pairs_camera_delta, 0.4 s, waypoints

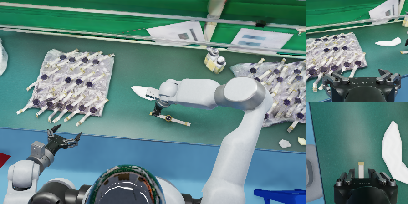R 6 50 1264, -22 30 93, 29 -89 36, 37. L -369 118 1094, 27 -47 84, 93 34 -11, 102. Camera 1246, 1 -37 -93

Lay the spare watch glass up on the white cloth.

R: position x=-3 y=+4 z=+14 rotation rx=+0.0 ry=+0.0 rz=+0.1 grip=-1
